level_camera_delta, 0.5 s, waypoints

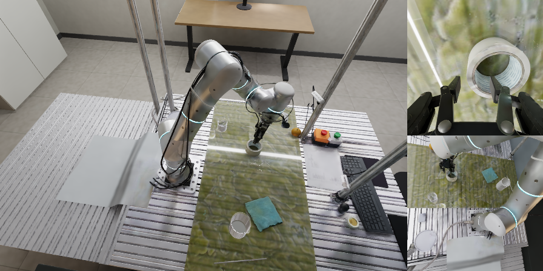R 323 1082 799, -14 99 3, -32 -1 -95, 45. Camera 1150, 0 79 61, 100 0 0

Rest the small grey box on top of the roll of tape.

R418459561500496495509
